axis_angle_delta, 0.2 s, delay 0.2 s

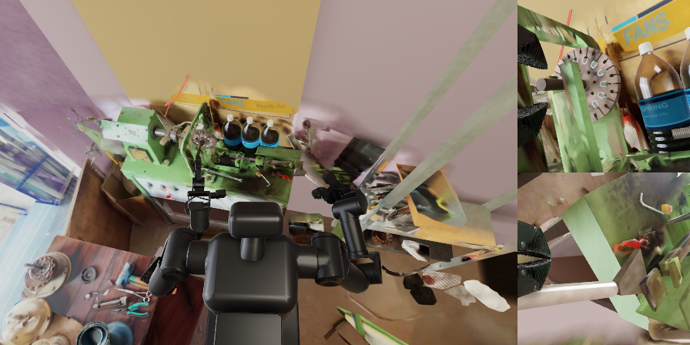R 440 -295 177, 42 46 -78, 73 -69 -1, 2. L 534 295 325, 99 14 8, 4 25 -97, 42. Camera -181 -15 1471, 49 1 -87, 3 -100 1

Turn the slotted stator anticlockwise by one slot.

right position: 0.2 -0.5 0.1; rotation: -0.68 -0.40 -0.61 0.8; gripper: 0.2
left position: 1.9 0.2 0.3; rotation: -0.14 0.82 -0.56 0.1; gripper: 3.0
